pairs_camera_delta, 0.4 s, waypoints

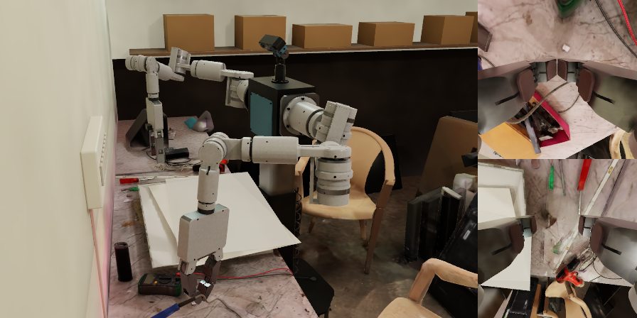R -393 -9 2144, 0 94 35, -37 -32 87, 101. L -119 410 1293, -11 95 29, 68 -14 72, 15. Base. Camera 876, 0 -94 -34

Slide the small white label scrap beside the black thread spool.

R: position x=+0 y=+0 z=+0 rotation rx=+0.1 ry=+0.0 rz=+0.0 | L: position x=+12 y=+0 z=+5 rotation rx=+3.0 ry=-21.0 rz=-2.3 grip=+1 | base forward=+0 left=+0 turn_left=+0.0
